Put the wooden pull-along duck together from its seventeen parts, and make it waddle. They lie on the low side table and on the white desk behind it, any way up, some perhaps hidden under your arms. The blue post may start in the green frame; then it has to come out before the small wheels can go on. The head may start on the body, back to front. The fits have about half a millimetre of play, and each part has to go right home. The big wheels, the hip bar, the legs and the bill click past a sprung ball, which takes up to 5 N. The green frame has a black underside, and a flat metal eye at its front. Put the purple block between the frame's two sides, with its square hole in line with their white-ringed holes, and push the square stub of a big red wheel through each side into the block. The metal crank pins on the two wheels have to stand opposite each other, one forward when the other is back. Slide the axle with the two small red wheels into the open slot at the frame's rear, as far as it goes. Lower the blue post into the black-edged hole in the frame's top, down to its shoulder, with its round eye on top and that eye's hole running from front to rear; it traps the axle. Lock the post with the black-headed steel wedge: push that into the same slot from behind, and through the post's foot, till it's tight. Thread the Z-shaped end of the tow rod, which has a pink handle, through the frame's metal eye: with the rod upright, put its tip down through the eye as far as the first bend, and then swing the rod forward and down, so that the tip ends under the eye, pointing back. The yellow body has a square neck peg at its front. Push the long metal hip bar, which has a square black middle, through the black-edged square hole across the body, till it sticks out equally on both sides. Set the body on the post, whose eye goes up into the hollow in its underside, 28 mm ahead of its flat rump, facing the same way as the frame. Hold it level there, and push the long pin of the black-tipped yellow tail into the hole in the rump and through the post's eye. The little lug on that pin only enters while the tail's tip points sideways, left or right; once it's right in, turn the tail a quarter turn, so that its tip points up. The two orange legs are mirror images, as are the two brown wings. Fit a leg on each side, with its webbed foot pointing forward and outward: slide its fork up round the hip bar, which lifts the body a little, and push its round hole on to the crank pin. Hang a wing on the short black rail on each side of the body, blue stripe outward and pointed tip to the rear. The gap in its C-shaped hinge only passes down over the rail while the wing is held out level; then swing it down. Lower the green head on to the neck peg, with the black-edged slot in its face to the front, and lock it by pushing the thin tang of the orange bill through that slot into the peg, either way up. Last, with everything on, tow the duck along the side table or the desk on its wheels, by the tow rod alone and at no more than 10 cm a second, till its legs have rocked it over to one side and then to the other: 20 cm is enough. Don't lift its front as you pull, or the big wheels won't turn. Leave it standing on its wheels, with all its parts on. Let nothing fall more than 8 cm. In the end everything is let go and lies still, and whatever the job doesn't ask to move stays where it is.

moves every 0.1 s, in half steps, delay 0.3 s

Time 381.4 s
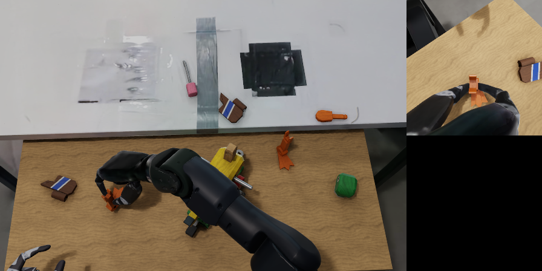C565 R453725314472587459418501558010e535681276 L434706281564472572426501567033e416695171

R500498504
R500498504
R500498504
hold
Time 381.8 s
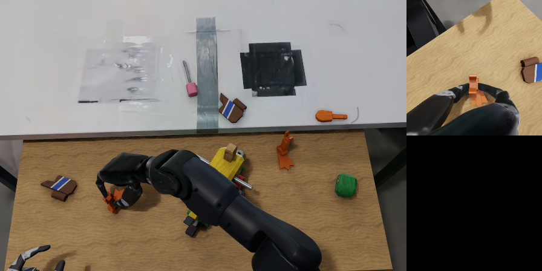C565 R454726314473587459418502557010e536680276 L434706281564472572425501567033e417695171

hold
hold
hold
R502504502
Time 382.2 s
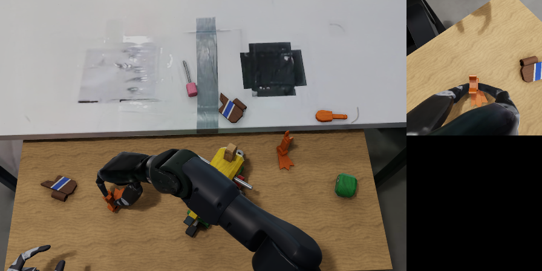C565 R454726314473587459418502558010e536680276 L434706281564472572426501567033e417695171

R504510504
R506512506
R506514504502500502495
R504514504
R504512502e508496505
R504508500e507494508
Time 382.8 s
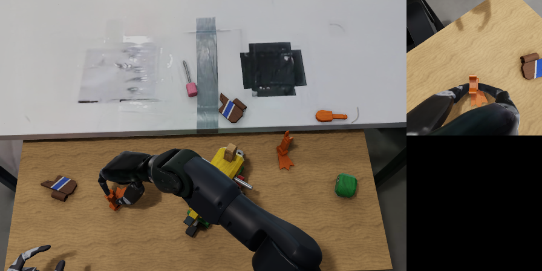C565 R455727316472587460419501558010e536680277 L434706281564472572426501567033e417695171

R506506500
hold
hold
hold
